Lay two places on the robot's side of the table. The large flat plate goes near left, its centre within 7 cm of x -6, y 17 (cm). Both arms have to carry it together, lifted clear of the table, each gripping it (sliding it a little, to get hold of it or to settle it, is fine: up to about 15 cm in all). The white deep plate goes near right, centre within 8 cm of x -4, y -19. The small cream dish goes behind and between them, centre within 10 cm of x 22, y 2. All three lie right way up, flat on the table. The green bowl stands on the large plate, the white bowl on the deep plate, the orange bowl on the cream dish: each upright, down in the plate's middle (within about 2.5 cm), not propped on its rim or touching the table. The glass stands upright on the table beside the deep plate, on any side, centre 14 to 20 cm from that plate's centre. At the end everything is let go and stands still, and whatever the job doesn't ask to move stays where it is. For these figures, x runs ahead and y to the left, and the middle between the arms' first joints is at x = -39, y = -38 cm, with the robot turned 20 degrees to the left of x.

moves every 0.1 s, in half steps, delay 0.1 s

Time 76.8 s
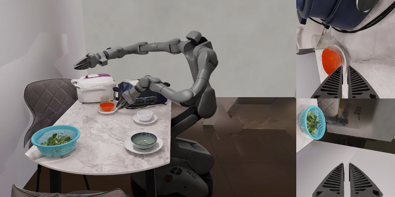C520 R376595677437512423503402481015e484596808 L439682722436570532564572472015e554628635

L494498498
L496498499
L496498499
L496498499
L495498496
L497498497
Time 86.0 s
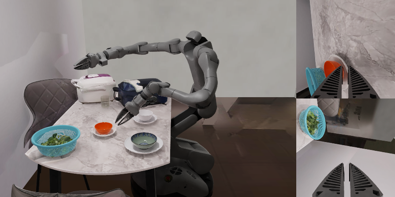C520 R376595677437512423503402481016e484596808 L443682656428569491569572499017e574623619

L476470566482526502500
L476472566480528501500
L476474566480528501500
L474476563480528501500
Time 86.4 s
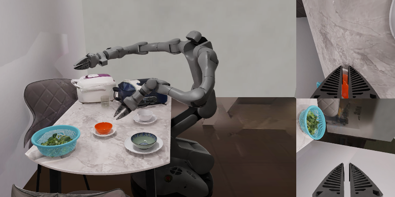C520 R376595677437512423503402481016e484596808 L440679670427568497567570476017e567621621

L474478563478530502500e454470502
L472478562478530502500e452466503
L466468558477530504500
L467472560478532502500
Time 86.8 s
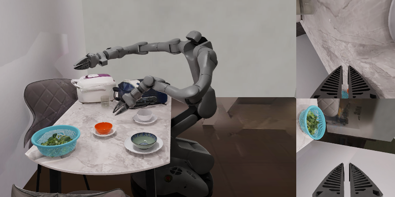C520 R376595677437512423503402481016e484596808 L437678684427569502560565453017e559616622

L472478564476532502506
L472480564476532502506
L471480566476532502505
L470478563478532502500
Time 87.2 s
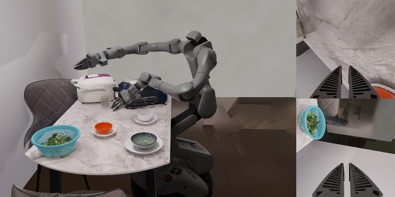C520 R376595677437512423503402481016e484596808 L434676697429570508546556431022e550611625

L469478565478532502500
L471480566478532502500e444450530
L472480569478532500505e442448534
L465474564478530502505
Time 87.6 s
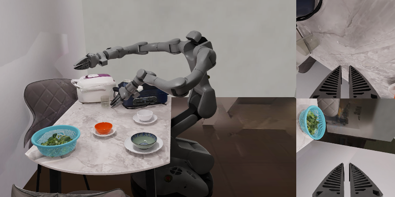C520 R376595677437512423503402481016e484596808 L430675710431572513529543414024e540604631

L468480567478530502505
L472482570478532502500
L470482570480530503500
L470482570480528501500
